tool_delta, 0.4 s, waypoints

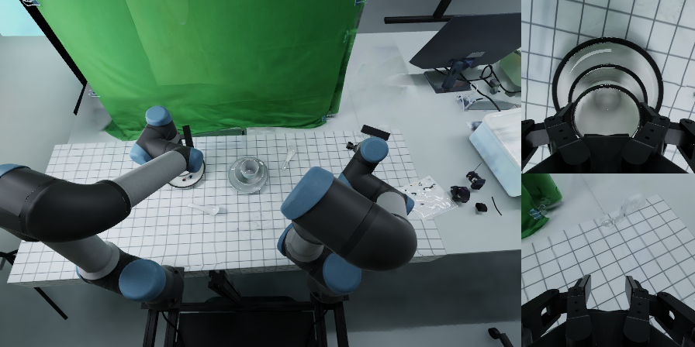R 405 918 589, 23 83 51, 91 0 -41, 42. L -328 993 591, 0 100 1, 27 1 -96, 74. Camera 1088, 1 88 47, 100 -1 0

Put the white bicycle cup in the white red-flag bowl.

R500500500500500500499 L499500506500500500511
